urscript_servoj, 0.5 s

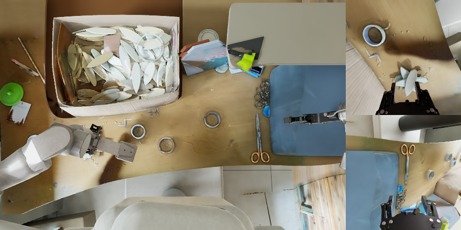R joints 94 94 -113 -97 -93 -67 -32, 288 -366 119, 3 54 -84, -5 84 54, 68. L joints -28 72 59 -136 29 43 -80, 235 241 62, 5 3 -100, -96 29 -4, 45. Camera 152 1 988, 17 0 -98, 0 -100 0
servoj([1.6325, 1.6456, -1.9727, -1.6967, -1.6313, -1.1763, -0.5642]) # right
rq_move(9) # right
servoj([-0.4924, 1.2577, 1.0291, -2.3743, 0.5065, 0.7445, -1.3882]) # left
rq_move(93) # left

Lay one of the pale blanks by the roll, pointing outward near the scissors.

servoj([1.6196, 1.6426, -1.9594, -1.6583, -1.7188, -1.1828, -0.6785]) # right
rq_move(1) # right
servoj([-1.0132, 1.2462, 1.5780, -2.3713, 0.4934, 0.7743, -1.3900]) # left
